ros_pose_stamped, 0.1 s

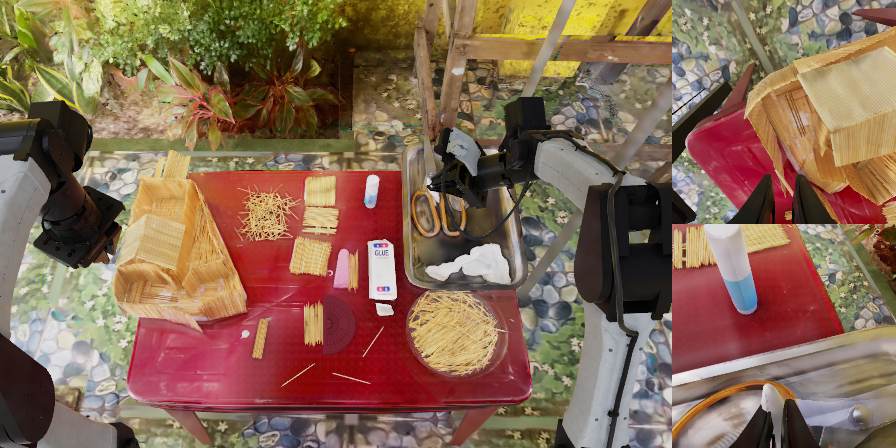R 476 -163 65, 19 76 -63, 97 -26 -2, 7. L 279 345 182, 0 3 -100, 90 -44 -1, 12. Camera -52 14 856, 49 0 -87, 0 -100 0
right_pose: {position: {x: 0.4760, y: -0.1630, z: 0.0652}, orientation: {x: -0.717, y: -0.547, z: -0.337, w: 0.269}}
right_gripper: {position: 0.0074}
left_pose: {position: {x: 0.2787, y: 0.3455, z: 0.1815}, orientation: {x: -0.849, y: -0.528, z: -0.007, w: 0.011}}
left_gripper: {position: 0.0122}

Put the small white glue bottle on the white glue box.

right_pose: {position: {x: 0.4756, y: -0.1517, z: 0.1012}, orientation: {x: -0.748, y: -0.519, z: -0.318, w: 0.266}}
right_gripper: {position: 0.0029}
left_pose: {position: {x: 0.2785, y: 0.3456, z: 0.1816}, orientation: {x: -0.849, y: -0.529, z: -0.007, w: 0.011}}
left_gripper: {position: 0.0120}
